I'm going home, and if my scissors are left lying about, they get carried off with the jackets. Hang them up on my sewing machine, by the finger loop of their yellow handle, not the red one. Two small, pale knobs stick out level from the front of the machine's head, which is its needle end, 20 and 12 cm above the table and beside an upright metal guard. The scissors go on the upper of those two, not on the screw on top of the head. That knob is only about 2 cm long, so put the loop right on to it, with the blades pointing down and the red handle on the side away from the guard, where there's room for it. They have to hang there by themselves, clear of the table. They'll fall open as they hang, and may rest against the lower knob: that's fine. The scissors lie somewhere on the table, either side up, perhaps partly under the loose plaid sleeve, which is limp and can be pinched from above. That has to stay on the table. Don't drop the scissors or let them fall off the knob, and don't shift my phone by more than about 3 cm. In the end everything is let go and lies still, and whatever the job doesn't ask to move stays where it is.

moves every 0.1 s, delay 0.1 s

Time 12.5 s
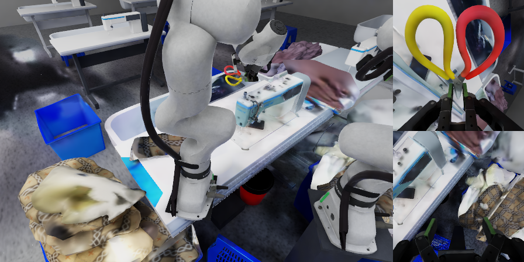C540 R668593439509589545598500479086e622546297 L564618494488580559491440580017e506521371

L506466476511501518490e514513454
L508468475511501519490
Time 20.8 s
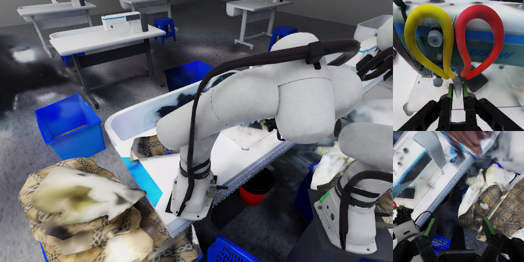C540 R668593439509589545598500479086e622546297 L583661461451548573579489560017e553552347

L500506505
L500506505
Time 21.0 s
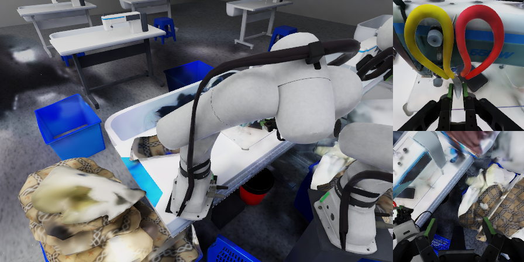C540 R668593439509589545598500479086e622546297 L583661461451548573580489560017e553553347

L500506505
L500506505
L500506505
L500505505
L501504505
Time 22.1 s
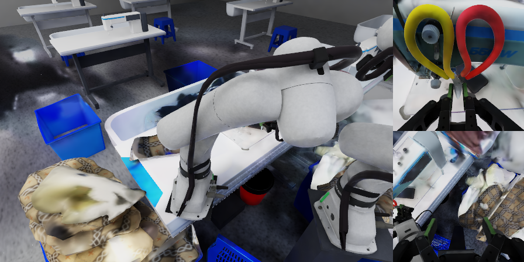C540 R668593439509589545598500479086e622546297 L583663462451546574580489559017e554555346

L502500499
L502500499
L502500499
L502500499
L502500499
L502500499
L502500499499500500514
L502500499499500500512
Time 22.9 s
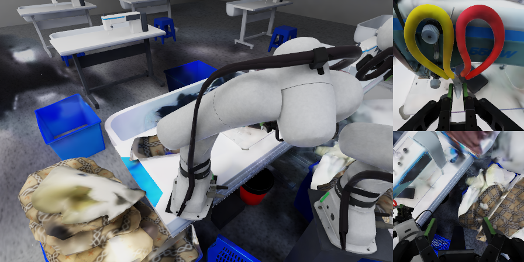C540 R668593439509589545598500479086e622546297 L583663462451546574580489559017e554555346

L501500499499500500512
hold
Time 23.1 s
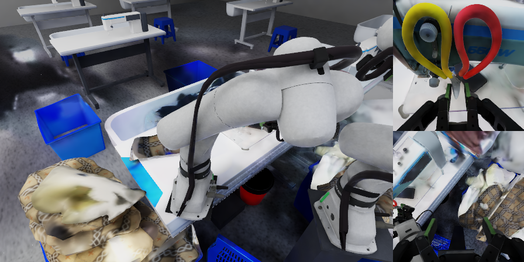C540 R668593439509589545598500479086e622546297 L585663462452547574580489559029e554555347

L495498500
L495498500
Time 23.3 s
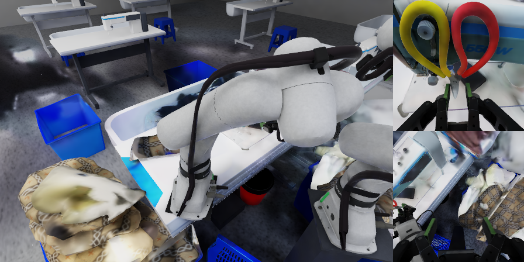C540 R668593439509589545598500479086e622546297 L584663462452547574580489559029e555555347

L495498500
L495498500
L496498499
L496498499
L497498499
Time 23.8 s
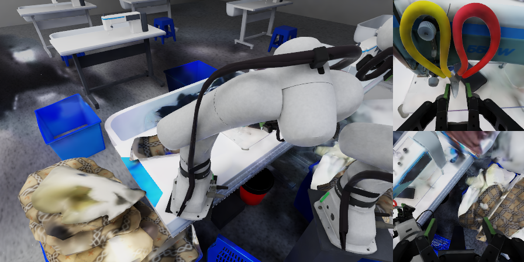C540 R668593439509589545598500479086e622546297 L584663462451547574580489559029e555554347

L499500498500500501512
L501502497500500501512
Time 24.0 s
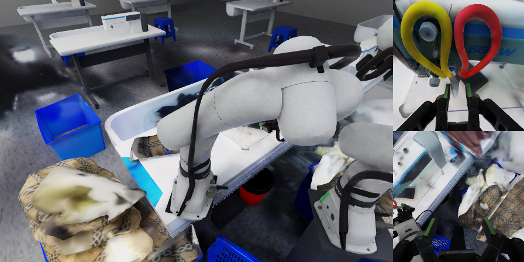C540 R668593439509589545598500479086e622546297 L583663462451547573580490560031e554554347

L503504496500500500526
L505506494501500500517
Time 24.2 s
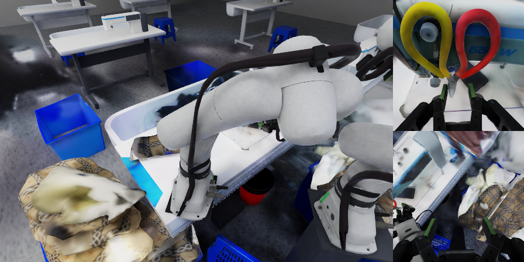C540 R668593439509589545598500479086e622546297 L583663462451547573580490560042e554554347

L508507491501500500532
L510508488501500500523
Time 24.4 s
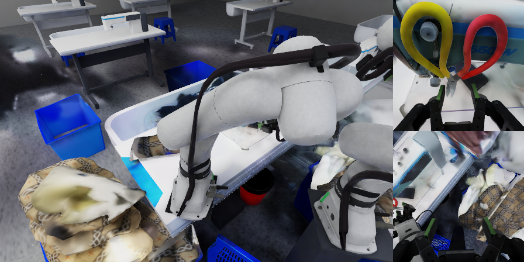C540 R668593439509589545598500479086e622546297 L584664462451547573580490559059e554554347

L514504483501500500527
L517501480501499499518
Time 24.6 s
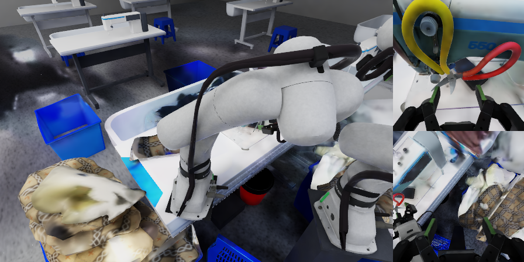C540 R668593439509589545598500479086e622546297 L585664460451547574580491559076e554554347

L521487474501499499510
L524476468
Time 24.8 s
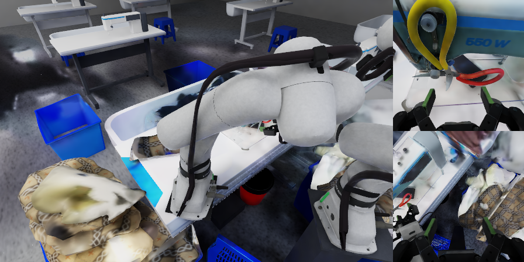C540 R668593439509589545598500479086e622546297 L588662457451546574581491558086e553554346

L518480473e486495488
L512487482e490498490
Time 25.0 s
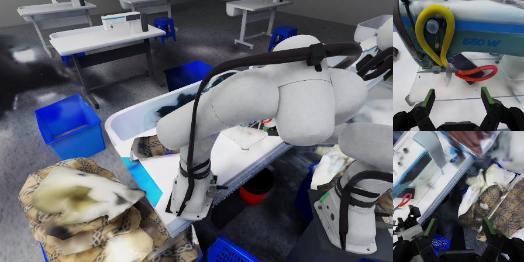C540 R668593439509589545598500479086e622546297 L591659454452546575581491558086e552552345

L504495491
L501500496
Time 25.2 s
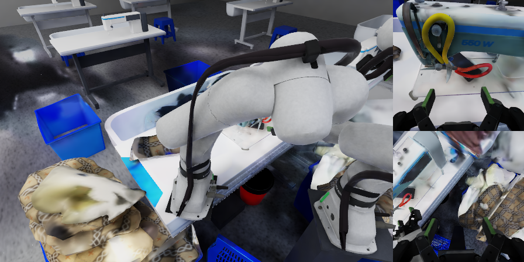C540 R668593439509589545598500479086e622546297 L592657452452546574581490558086e550551345

L500502498
L501502497
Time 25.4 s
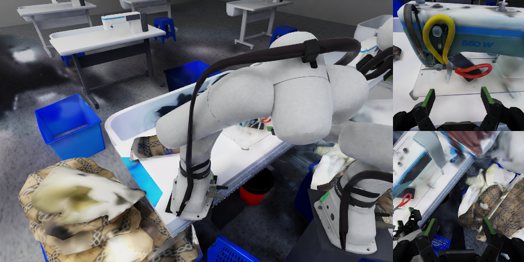C540 R668593439509589545598500479086e622546297 L592657452452547574580490559086e550551345

L501501498
L502500499
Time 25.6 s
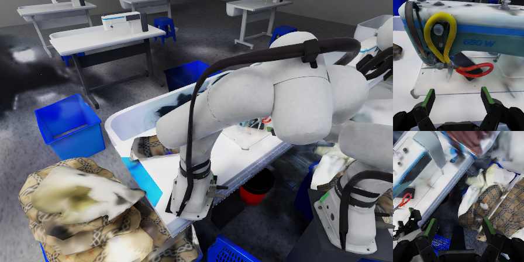C540 R668593439509589545598500479086e622546297 L591658451451548573580490560086e550551345

L502499500
L502498501
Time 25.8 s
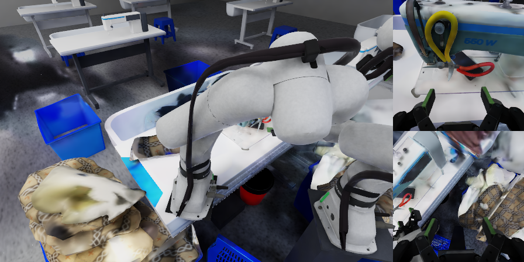C540 R668593439509589545598500479086e622546297 L591658451451548573580490560086e550552344

L502499501
L501499502
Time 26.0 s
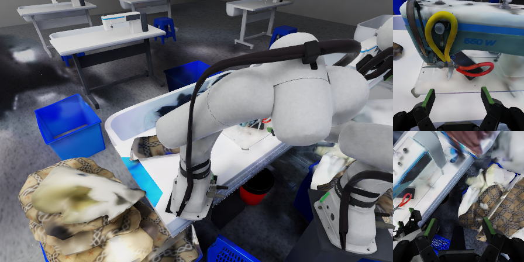C540 R668593439509589545598500479086e622546297 L592658451451547573580490559086e550552344

hold
hold
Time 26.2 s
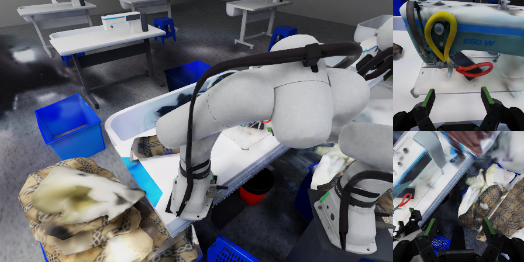C540 R668593439509589545598500479086e622546297 L592658451451547574580490559086e550553343

hold
hold
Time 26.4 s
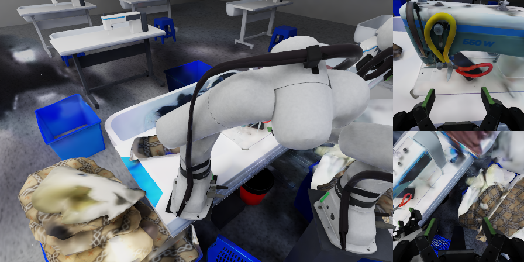C540 R668593439509589545598500479086e622546297 L592657452451546574580490559086e550553343

hold
hold
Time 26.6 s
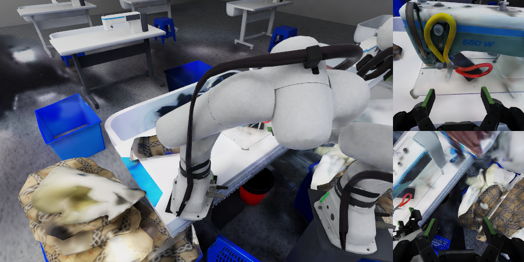C540 R668593439509589545598500479086e622546297 L592657452451546574580490559086e550553343

hold
hold
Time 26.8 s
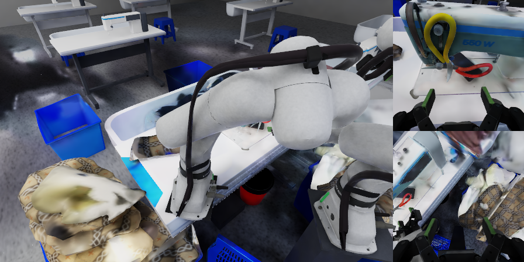C540 R668593439509589545598500479086e622546297 L592657452451546574580490559086e550553343

hold
hold
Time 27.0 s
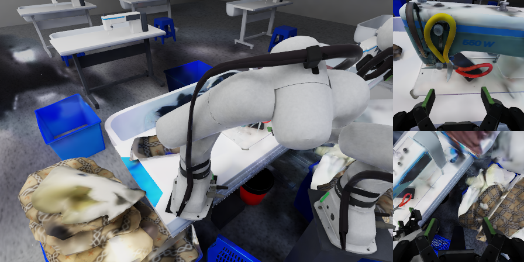C540 R668593439509589545598500479086e622546297 L592657452451546574580490559086e550553343

hold
hold
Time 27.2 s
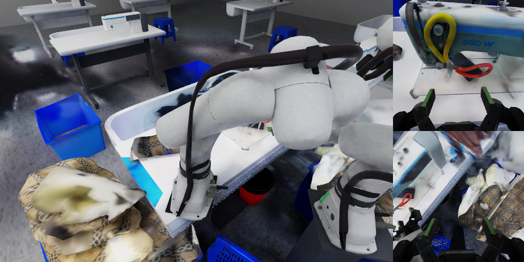C540 R668593439509589545598500479086e622546297 L592657452451546574580490559086e550553343

hold
hold
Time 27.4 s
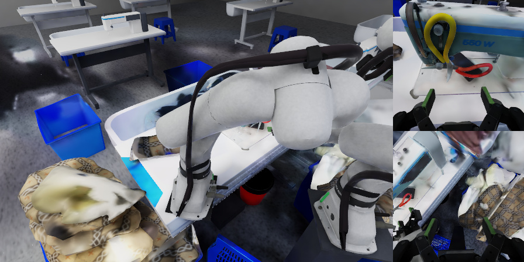C540 R668593439509589545598500479086e622546297 L592657452451546574580490559086e550553343

hold
hold
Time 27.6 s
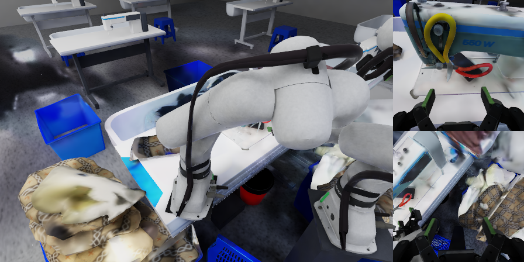C540 R668593439509589545598500479086e622546297 L592657452451546574580490559086e550553343

done
